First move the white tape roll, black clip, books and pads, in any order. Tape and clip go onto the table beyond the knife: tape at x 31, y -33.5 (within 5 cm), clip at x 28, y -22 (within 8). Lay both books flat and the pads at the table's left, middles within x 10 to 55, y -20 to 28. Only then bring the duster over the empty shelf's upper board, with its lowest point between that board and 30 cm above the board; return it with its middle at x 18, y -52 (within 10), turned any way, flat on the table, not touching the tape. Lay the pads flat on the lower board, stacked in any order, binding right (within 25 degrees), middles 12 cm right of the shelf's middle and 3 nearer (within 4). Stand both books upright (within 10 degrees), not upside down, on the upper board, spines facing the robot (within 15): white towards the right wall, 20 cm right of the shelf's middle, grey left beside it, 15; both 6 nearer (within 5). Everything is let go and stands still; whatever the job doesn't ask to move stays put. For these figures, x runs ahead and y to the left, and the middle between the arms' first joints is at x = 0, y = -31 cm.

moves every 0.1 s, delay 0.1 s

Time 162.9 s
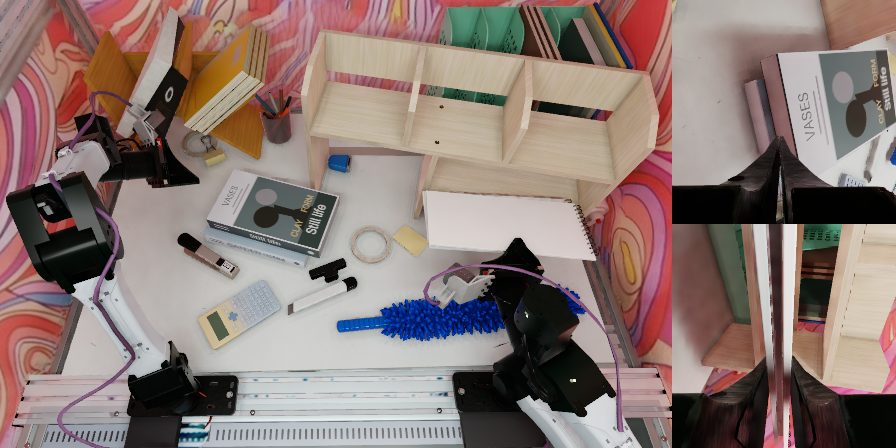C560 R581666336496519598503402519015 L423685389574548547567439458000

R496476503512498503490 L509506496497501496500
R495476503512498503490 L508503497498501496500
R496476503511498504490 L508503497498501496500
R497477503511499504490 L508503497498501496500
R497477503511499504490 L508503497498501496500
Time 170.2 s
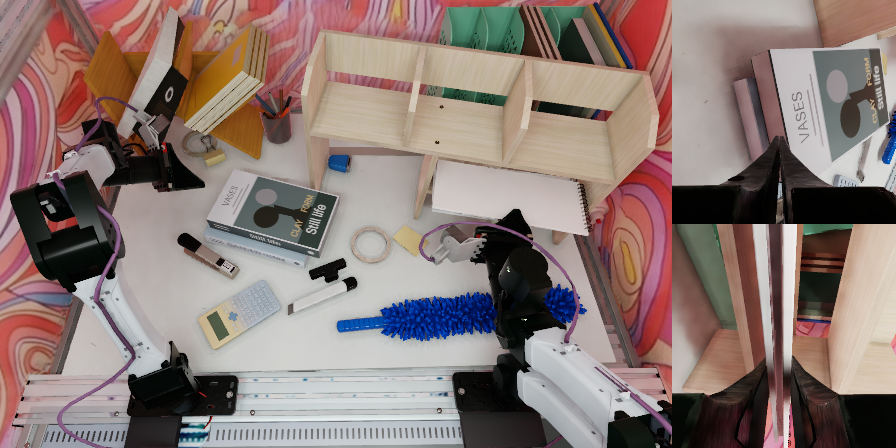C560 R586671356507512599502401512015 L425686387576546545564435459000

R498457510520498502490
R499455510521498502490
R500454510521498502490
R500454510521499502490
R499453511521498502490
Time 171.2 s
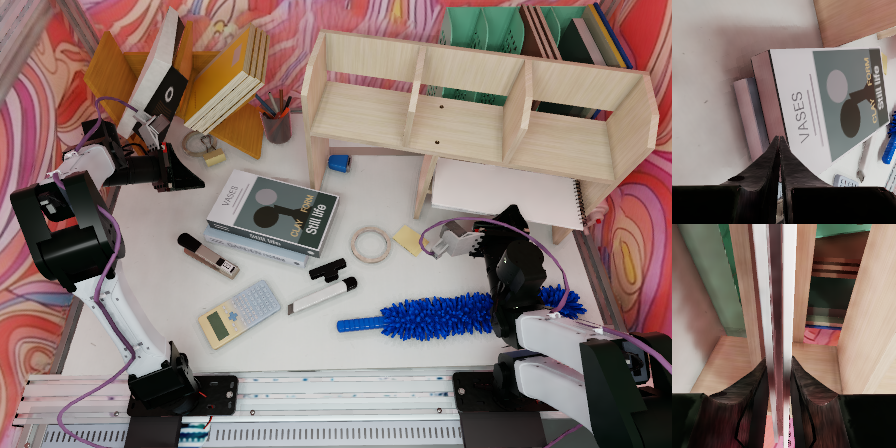C560 R587675361507512599501401512015 L425686387576546545564435459000

R500453512521500501490
R500455512521500501490
R500455510520500501490
R500458508519500501490
R500460507518500501490
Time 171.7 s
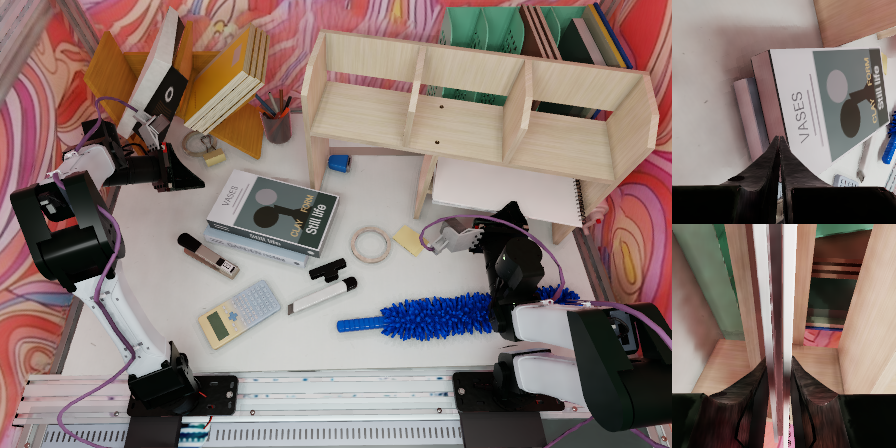C560 R588676363507510599501400510015 L425686387576546545564435459000

R500463507518500501490
R500465506517500500490
R500467506517500500490
R500467504516500500490
R500470503514500500490
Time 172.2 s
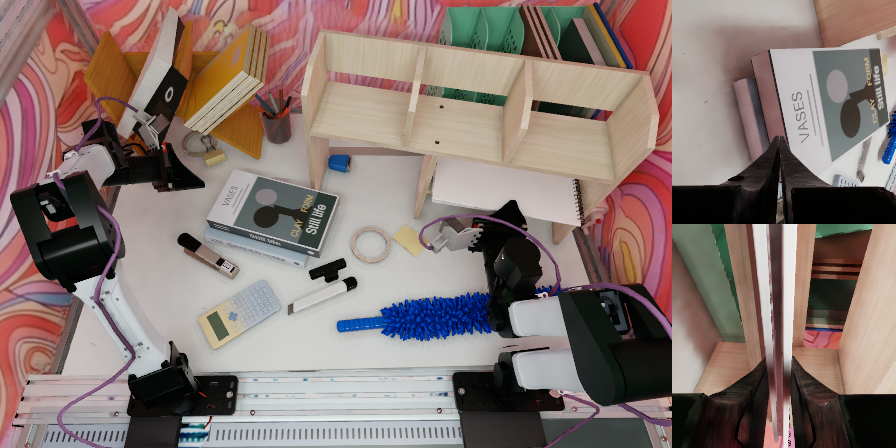C560 R588676364507508599501400508015 L425686387576546545564435459000

R500473502512500501490
R501476501510500501490
R501478501509500501490
R501482500508500501490
R501485500507500501490
R501488500505500501490
R501491499504500501490
R501493499503500501490
R501496499501500501490
R501499498
R501501498499500501490
hold
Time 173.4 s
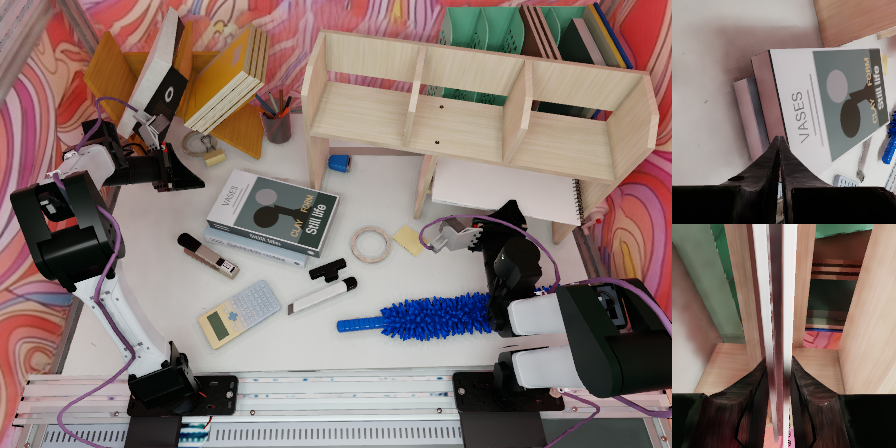C560 R588676365507508599501400508015 L425686387576546545564435459000

R501501498
hold
hold
hold
hold
hold
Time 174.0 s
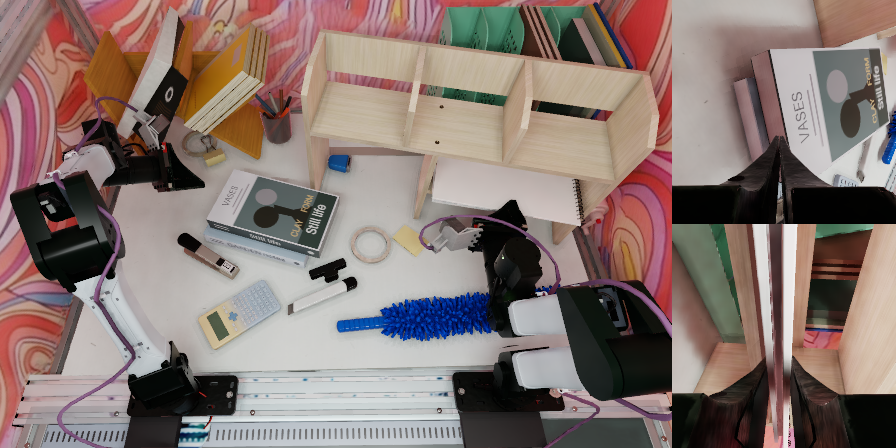C560 R588676364507508599501400508015 L425686387576546545564435459000

hold
hold
hold
hold
R500501499500500500540
R500501499500500500540
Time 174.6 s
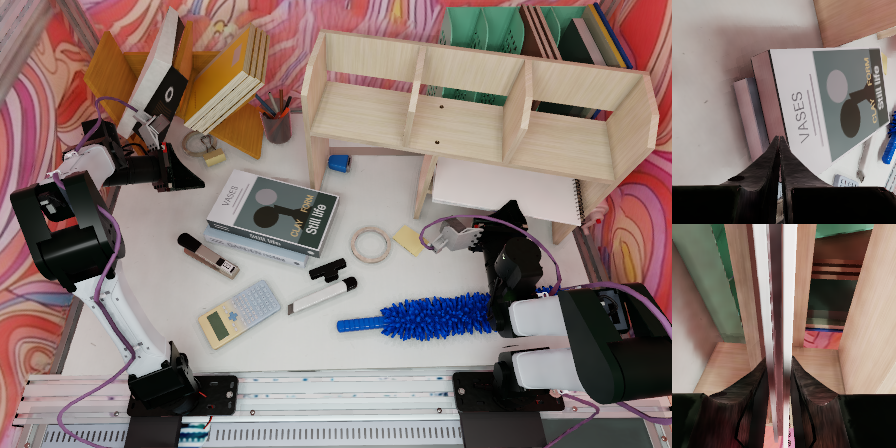C560 R588676364507508599501400508017 L425686387576546545564435459000

R500501499501500500540
R500499500501500500540
R500499499501500500538
R500500499501500500526
hold
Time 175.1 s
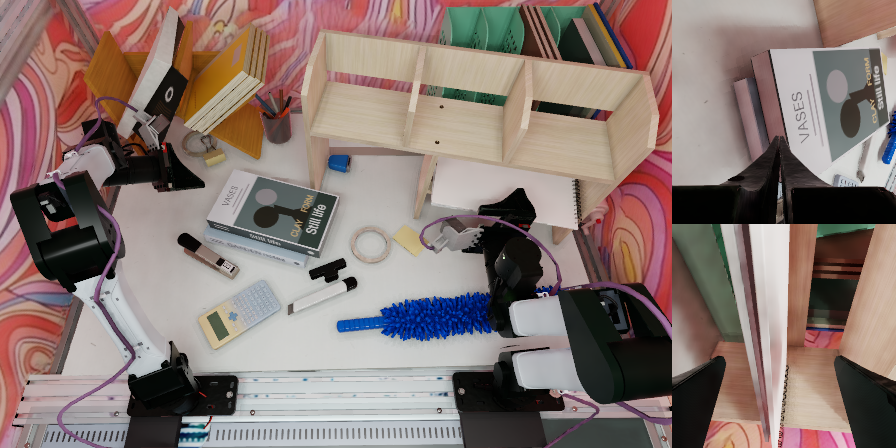C560 R588676364507509599501400508091 L425686387576546545564435459000

hold
hold
hold
R497499512502497500500 L501511505502499501500
R494498524504495499500 L502521511504498502500
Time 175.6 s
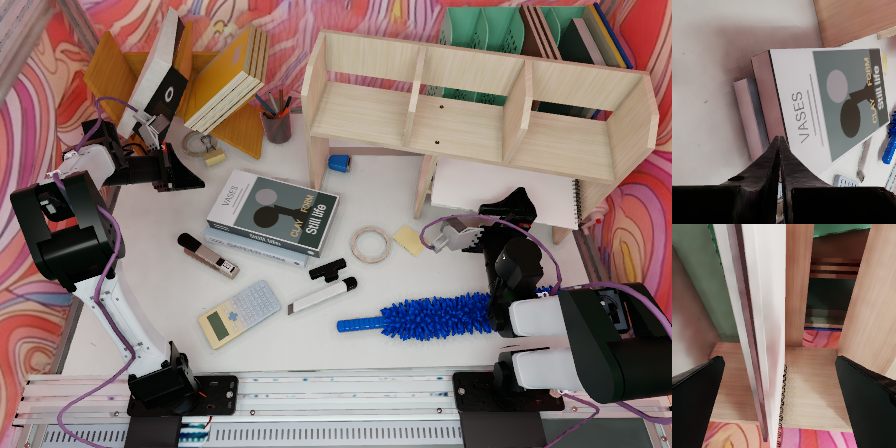C560 R588676364507507599502400507092 L425686388576546545564435459000

R494502534502494499500 L506530509503498502500
R493497541504494499500 L512539502
R494492539505495499500 L517535495496499499500
R496496534503496498500 L519527493495498499500
R498497528501497498500 L519517492496498500500
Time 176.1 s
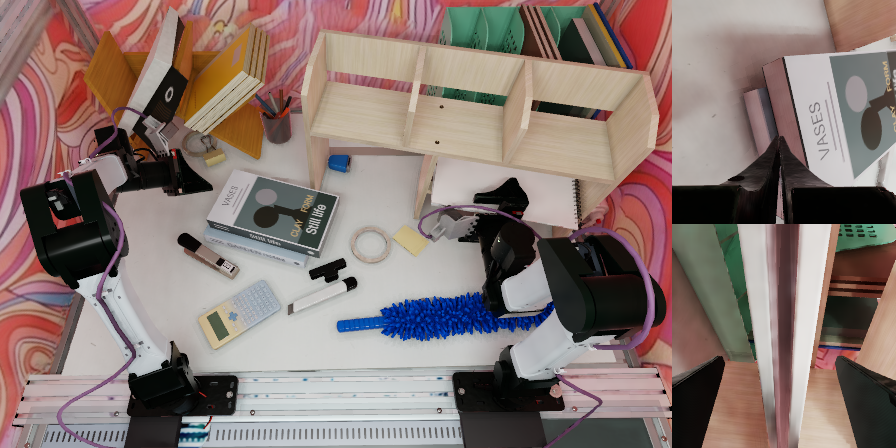C560 R588681375505510599502401510092 L428693390576545547564437456000

R500496526501497498500 L520511491497498501500
R501496525 L520506490498498501500
R502498525500498498500 L520500489
R503499519499500498500 L518496486498500500500
R503501514498501498500 L516494483497502500500
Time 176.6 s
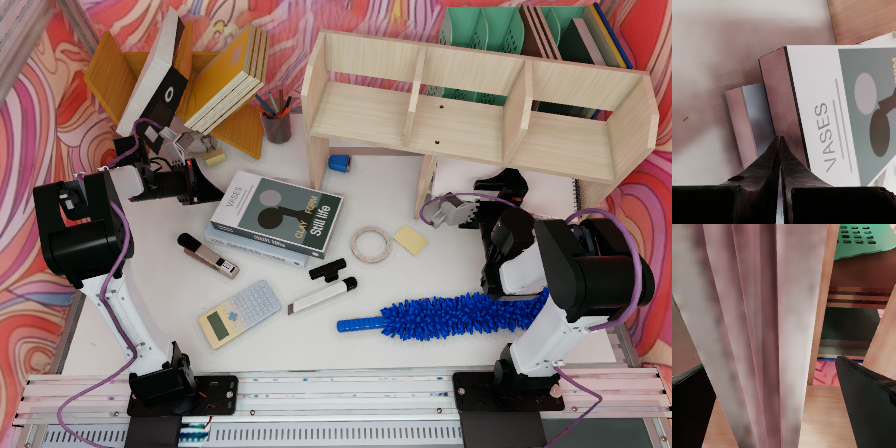C560 R590680383504508600502400508092 L436698386576546546564435459000

R500504497496502498500 L504489484496503499500
R499506483494504499500 L495485482494503498500
R496509469492504499500 L485475486494502498500
R493509458491505499500 L478466493496501499500
R492507462492504499500 L476467495
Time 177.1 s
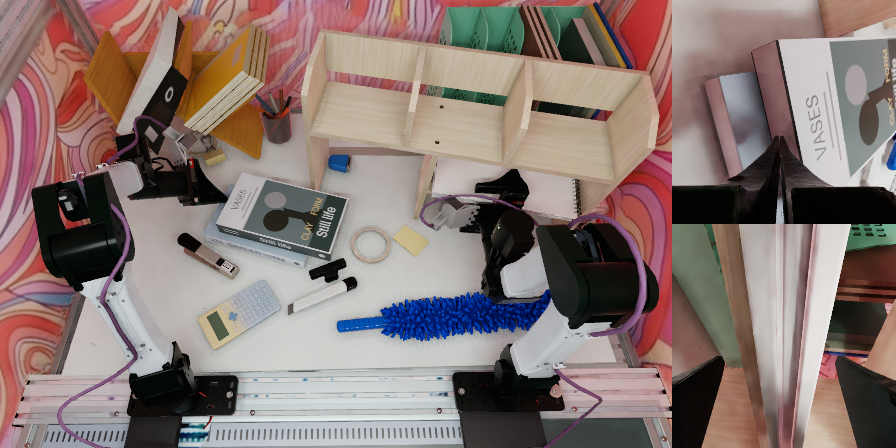C560 R590681378507512599502401512092 L435695384577548542563433460000

R492509463491505500500 L474469494497497498500
R494513462490506501500 L474472492495494497500
R494515464490506501500 L477475493494493497500
R485516468488506502500 L473471492495487498500
R477518472486507502500 L471469490494482499500
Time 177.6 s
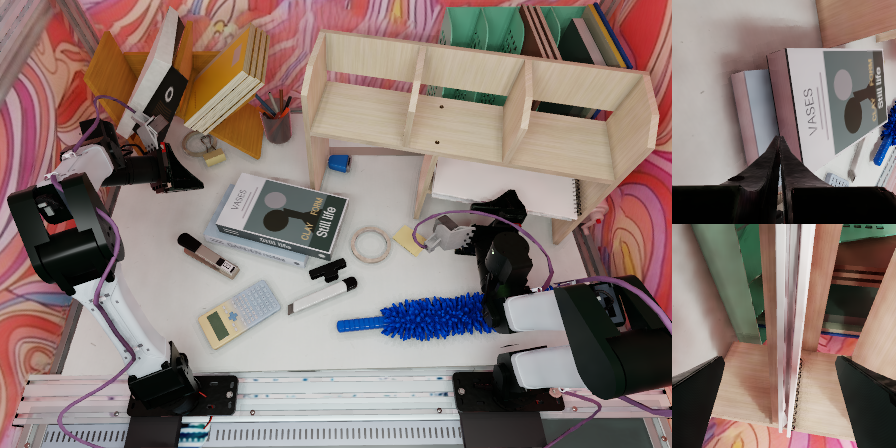C560 R585680364510517598503401517092 L423684386574549547566433466000

R467518479485506503500 L474470485493479499500
R465517485486506503500 L476473482493478499500
R470513492487508502500 L482483481492480499500
R468508494489507502500 L484491481491481499500
R466507493490506502500 L485495480490481499500
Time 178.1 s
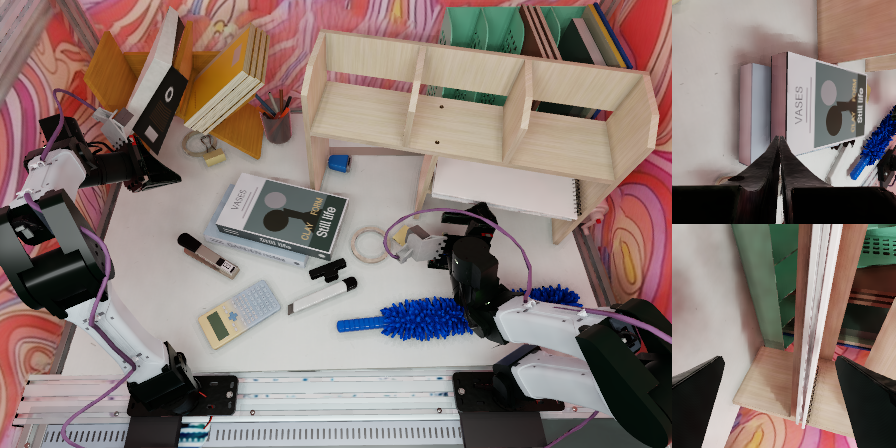C560 R569684359507528596507404528092 L416674382564550558570430483000

R465507491490505501500 L485495478490481499500
R464507489491504501500 L484493477490480499500
R464505487491504500500 L484491477490480499500
R466504486492504500500 L484493477490481499500
R466502485493504499500 L485495476490481498500
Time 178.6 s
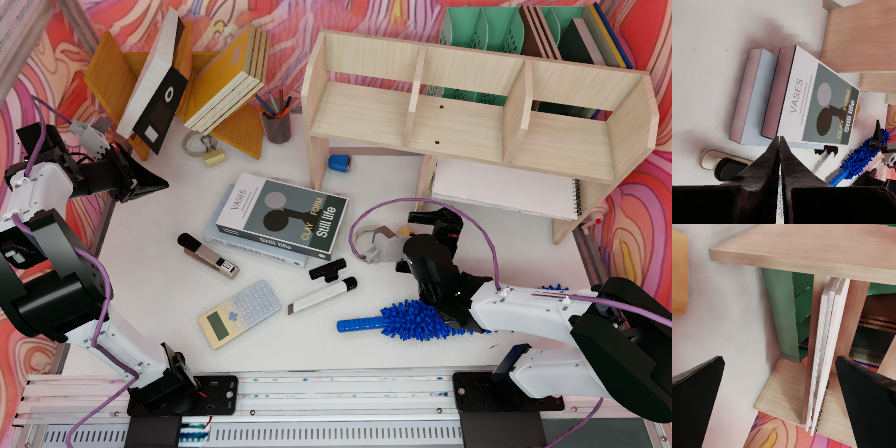C560 R550685356504538592512408537092 L410669375552555565569428505000

R466501484493504499500 L486497474489480498500
R467501483494504498500 L487498473488480497500
R467500482494504498500 L487497473488480498500
R467499482495504498500 L487497473488481498500
R469499482495504497500 L487499473488481497500
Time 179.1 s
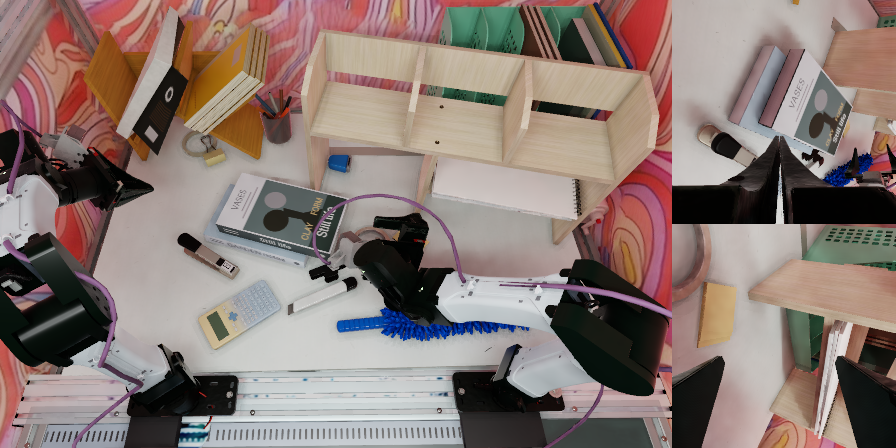C560 R535685352502544590514411543092 L405665369541559570566428522000

R468498482496504497500 L488499474490483497500
R469497481496504497500 L489500476491484498500
R469497481496504496500 L490500478492485499500
R468496482497503496500 L494502483494490500500
R468496483497503496500 L497504488496494500500
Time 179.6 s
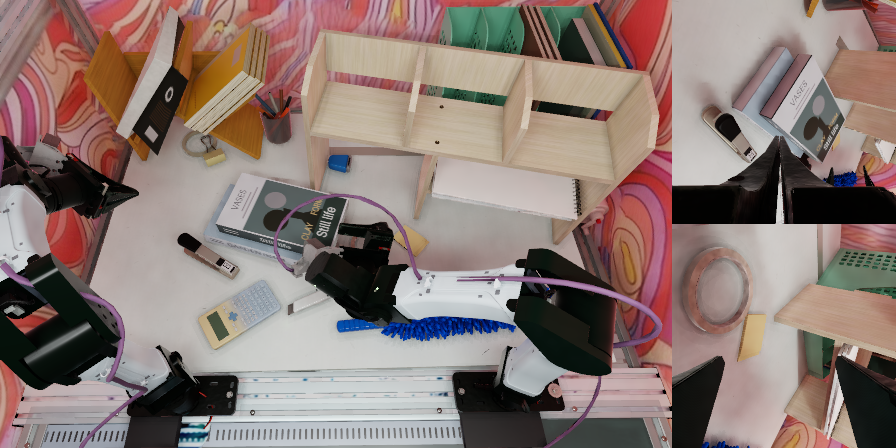C560 R516685346500550587517415549092 L401660363529563572560429537000

R468496484497502496500 L499506492498497500500
R481495488499502496500 L499507493498498500500
R481495490499502496500 L499507493498498500500
R482496491500502496500 L499507493498498500500
R476495492500501497500 L499507493498498500500
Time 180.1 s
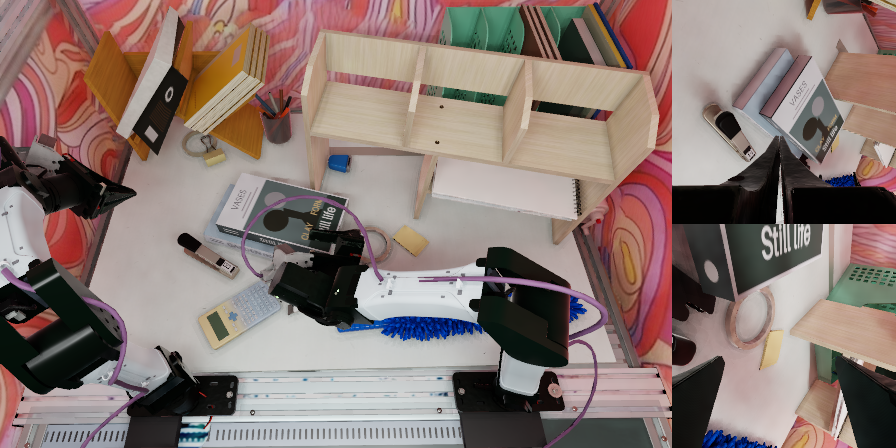C560 R504686342499553585519417552092 L401660363529563573560429537000

R478496491500500497500 L499507493498498500500
R484495492500500496500 L499508493498498500500
R491499494500501496500 L499507493498498500500
R496503496501501495500 L499506494
R500506495501500495500 L498503495
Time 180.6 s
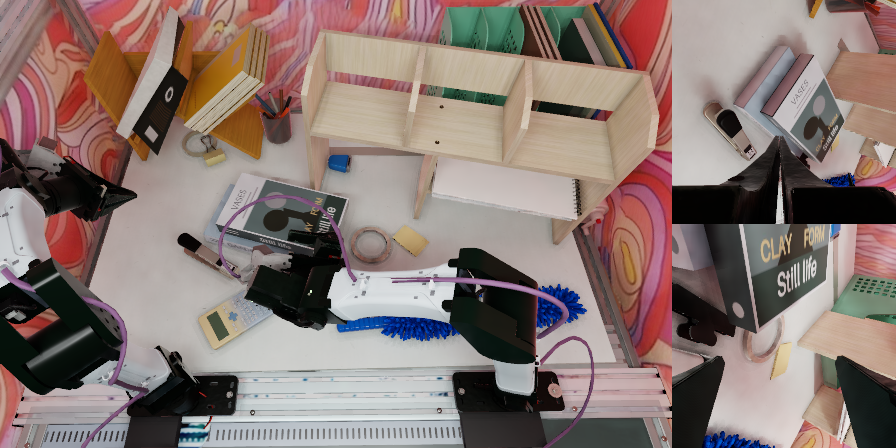C560 R495686341498554584522418553092 L401661363529563572560429538000

R500506496501500495500 L499503495
R499505496501500495500 L499503495
R498506496502500496500 L499503495
R497506496502499496500 L499503495
R497502496502499497500 L499503495
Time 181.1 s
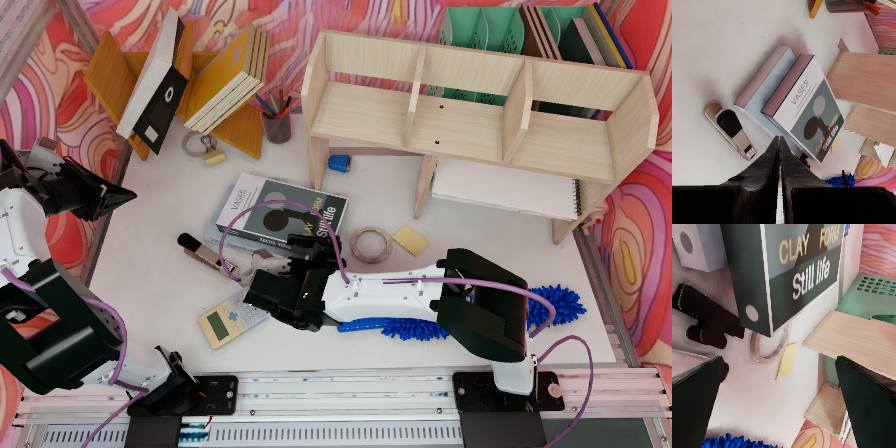C560 R495690341500555584520418554092 L401661363529563572560429538000

R499498497502499497500 L499503496
R500498497502500497500 L499503495
R501498497502500496500 L499503496
R502498497502500496500 L499503497
R502498497502500496500 L499503497
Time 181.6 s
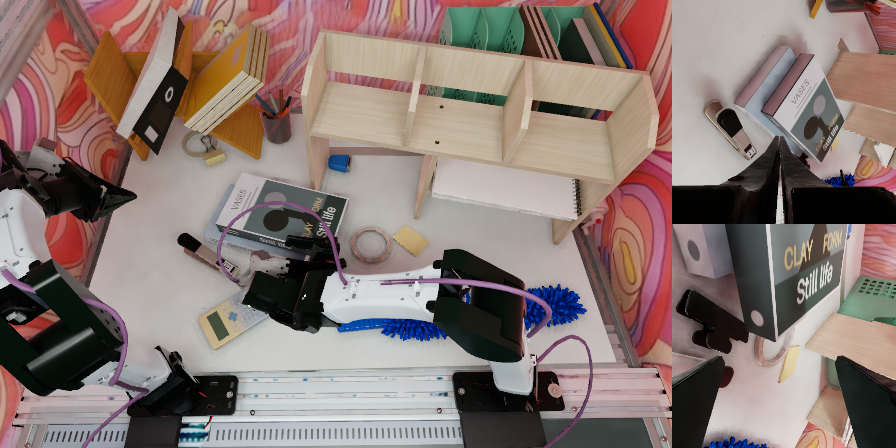C560 R494690341499555584521418554092 L401661362528563572560429538000

R502498497502500496500 L499503497
R502498497502500496500 L499503497
R502498497502500496500 L499503497
R502498497502500496500 L499503497
R502497498501500496500 L498502498
R503496500 L498501499
R502496501 L498501500
R501495501
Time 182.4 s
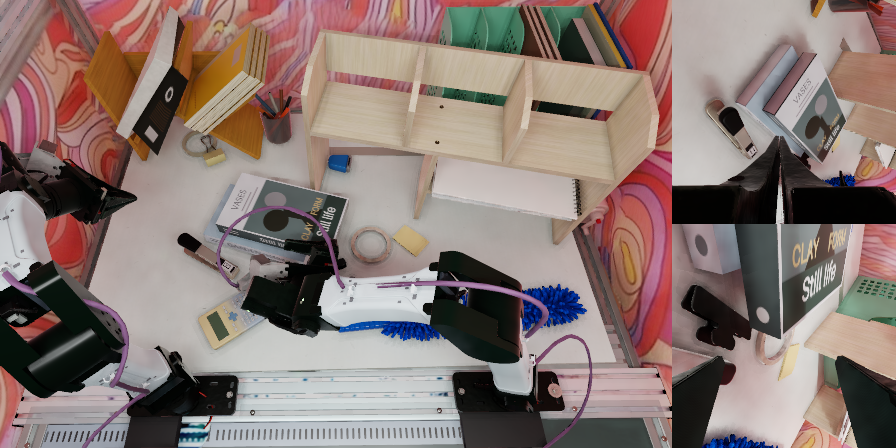C560 R494691340499554584518417553092 L401662361528564572559430539000

R501495501
R501495501
R501495501
R501495501
R501495501
R501495501
R501496501
R500497501
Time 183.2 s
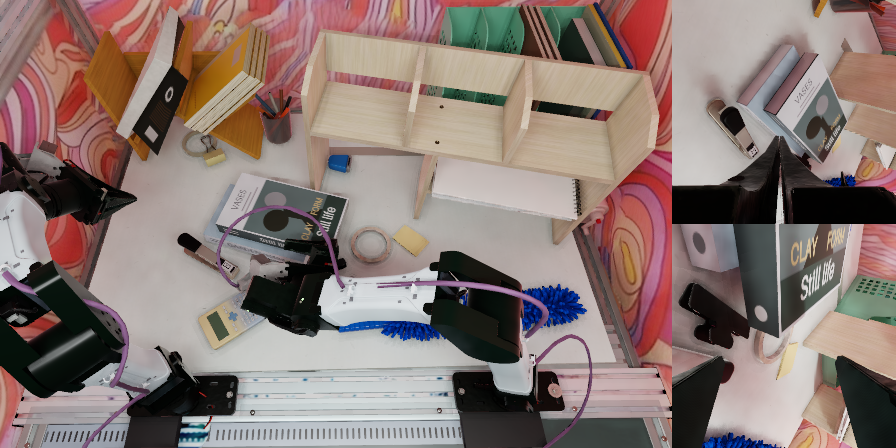C560 R494690340500554584517417553092 L401662361527564572559430540000

R500498501
hold
hold
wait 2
R493503508501499501493
R486506516501498502493
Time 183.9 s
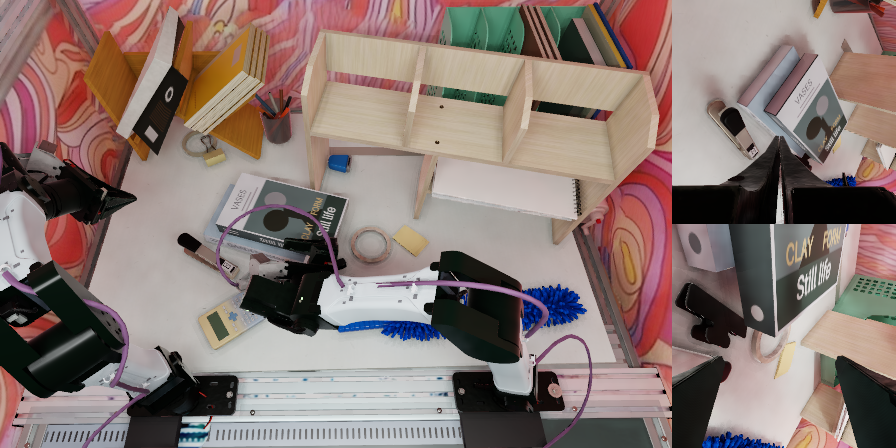C560 R494690340500554584517417553092 L401662361527564572560430539000

R485510522501498502495
R486510527500498502500
R492510529
R494509528
R495510525499497502500
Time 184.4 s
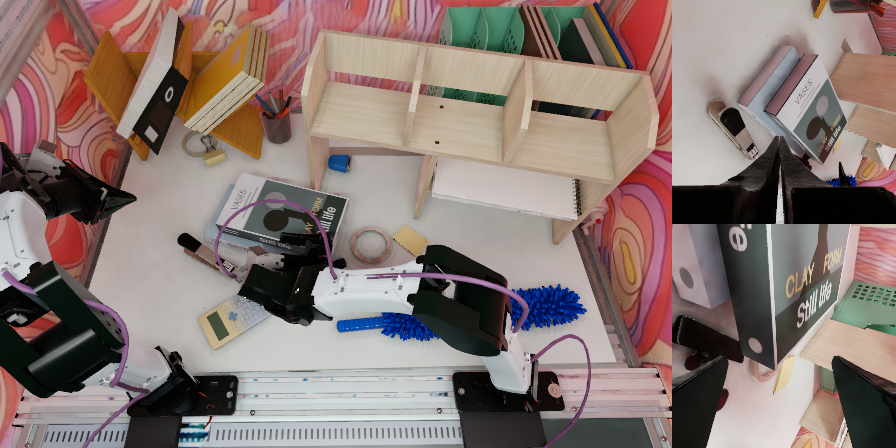C560 R492693347501552585517416551086 L400662361527564572560430539000

R495511521498497502500
R496512517498497501500
R497511511498497501500
R497509510498497501500
R497509509498497501500
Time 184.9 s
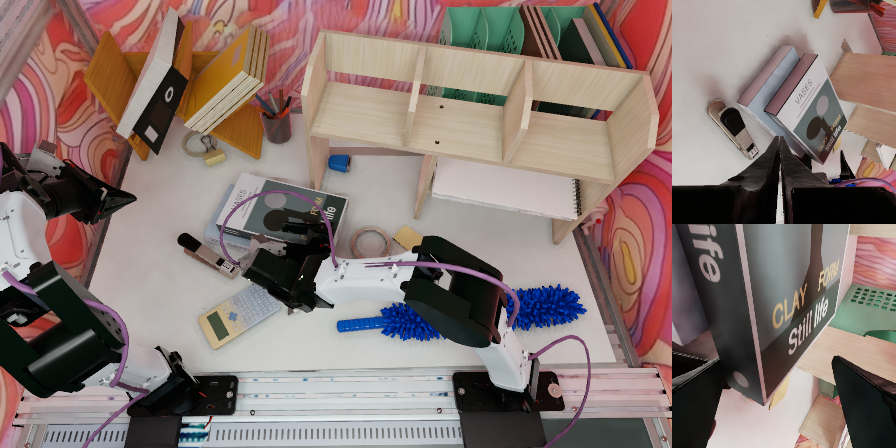C560 R492695354502551586518415550086 L400662361527564572560430539000

R498510510498498501500
R500511512498498501500
R500511512497498501500
R499509510497498501500
R498507506497498501500
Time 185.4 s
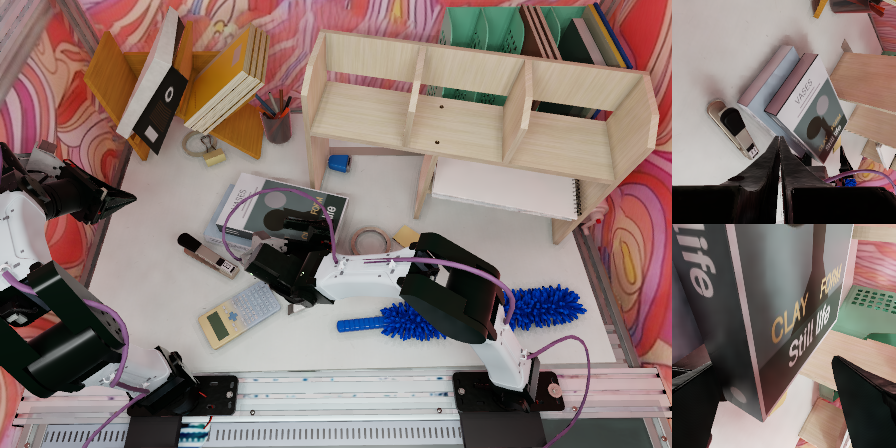C560 R493697356502551586518415550086 L400662361527564572560430539000

R497506504498497501500
R496505503498497502500
R495504503498497502500
R496505503498497502500
R497505502498497502500
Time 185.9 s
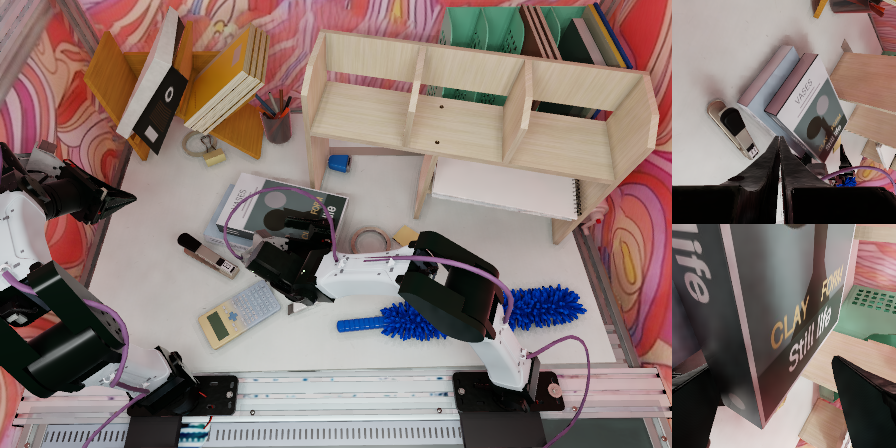C560 R493698357503551586518415550086 L400662361527564572560430539000

R497505502498497502500
R497505502498497502500
R497505502498497501500
R497505502498497501500
R497505502498498501500
R497505502498498502500
R497505502498497501500
R497505502498497502500
R497505502498498502500
R498505502497498501500
R498505502497498501500
R498505502497498501500
R498505502497498501500
R498505502498498501500
R498504502498498501500
R498503501
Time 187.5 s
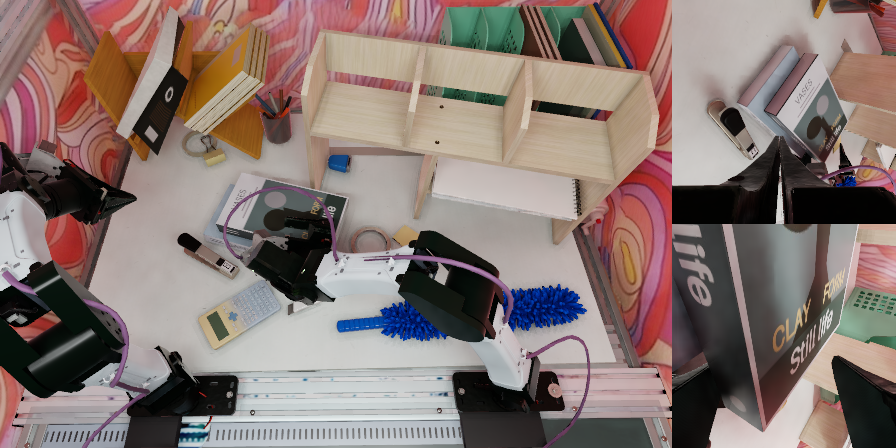C560 R493698357502552585518416551086 L400662361527564572560430539000

R498503501
R498503501
R498503501
R499492502503499500460
R500482503507500499460
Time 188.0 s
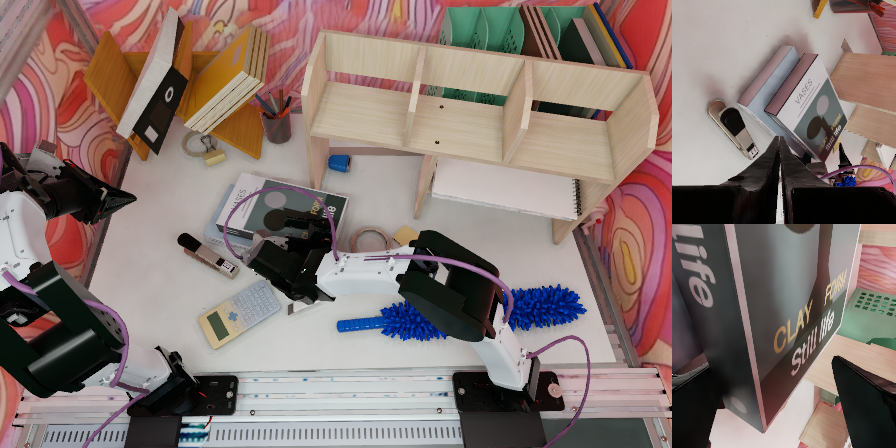C560 R493698357501553585517416552081 L400662361527564572560430539000

R499473503510501501460
R497468502511502504460
R497466501511502505460
R496465500510501506460
R497464499509501506460
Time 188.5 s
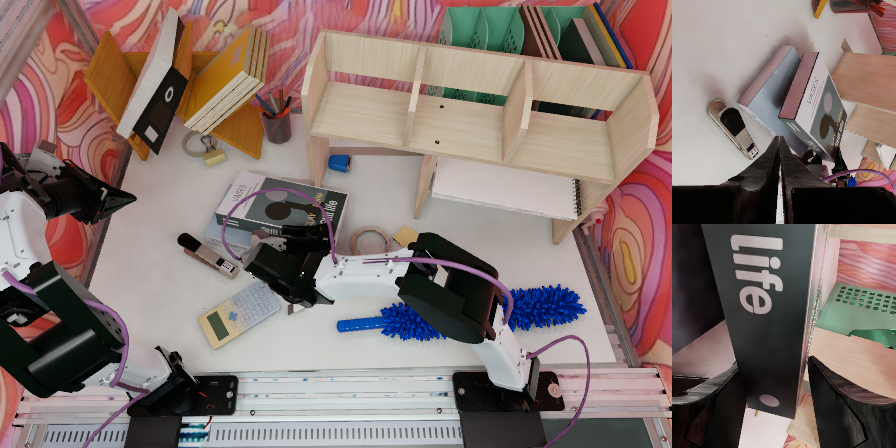C560 R493694358505545589513411544045 L400662361527564572560430539000

R498463498509501505460
R501464496508501504460
R503466492506501502462
R504455487506501503463
R506444483505501505463
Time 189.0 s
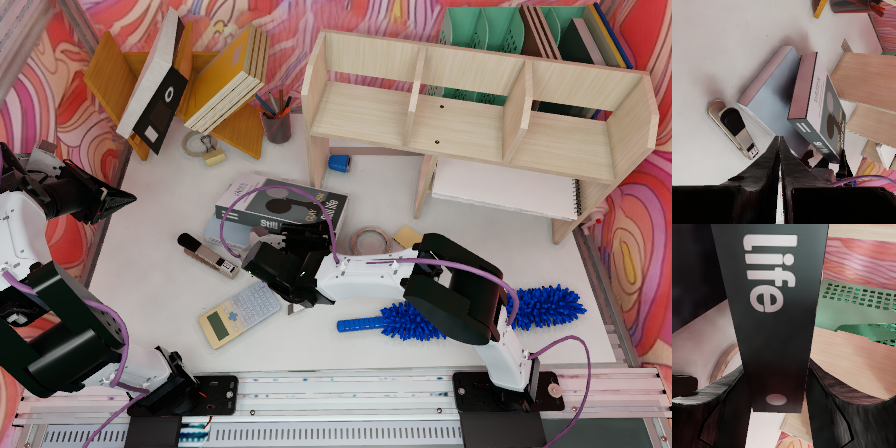C560 R494689358506541591512409540038 L400662361527564572560430539000

R509432480507501512490
R512424478509502520490
R521427479510503526490
R532438479511503528490
R538453480510503525490
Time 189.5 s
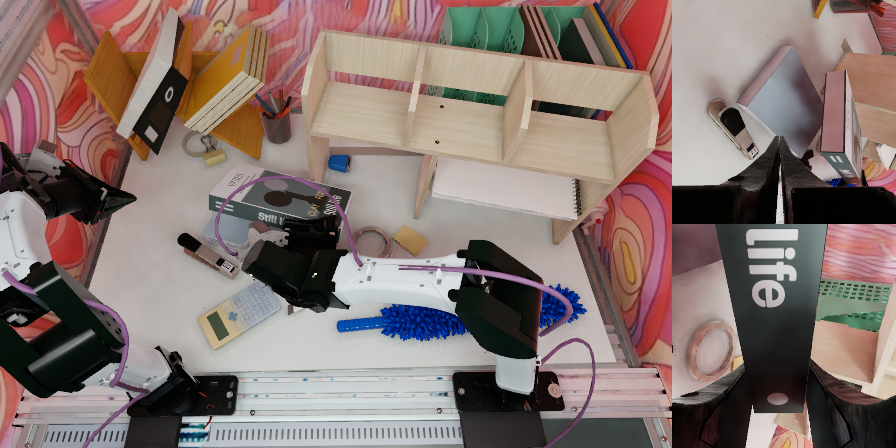C560 R497672351500539592520410539037 L400662361527564572560430539000

R545457481510503525490
R547452480511503526490
R553445480512503529490
R554439482513503532490
R555440485513503533490
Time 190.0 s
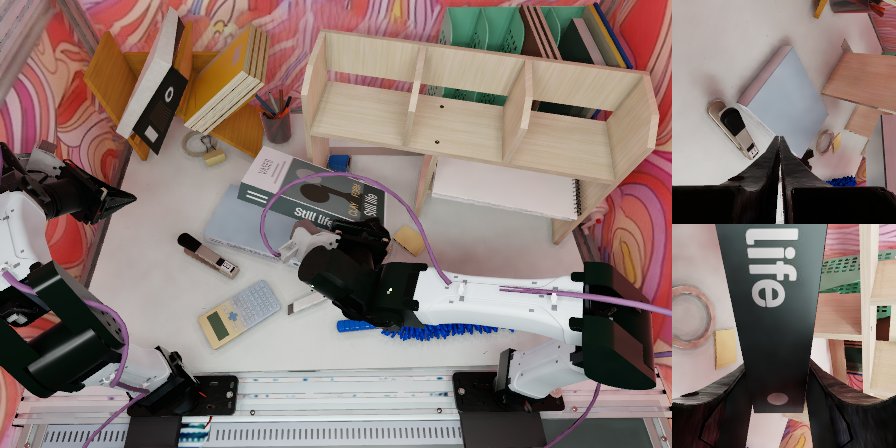C560 R516660343492534594537413534037 L400662361527564572560430539000

R556445487513504532490
R552454490512504529490
R546462493511504525490
R541468496510504522490
R539472496509504521490
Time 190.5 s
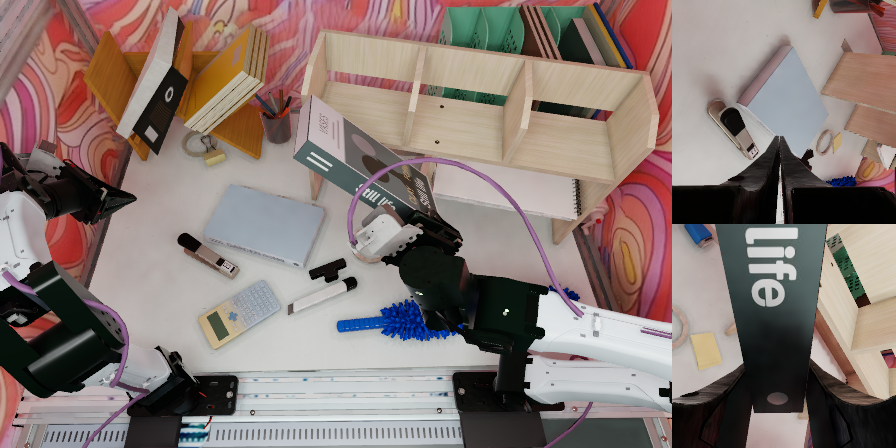C560 R536642337485519597563426524037 L400662361527564572560430539000

R539473496509504522490
R535475496509503522490
R535476495510503523490
R534477495510502524490
R524482496509500520490
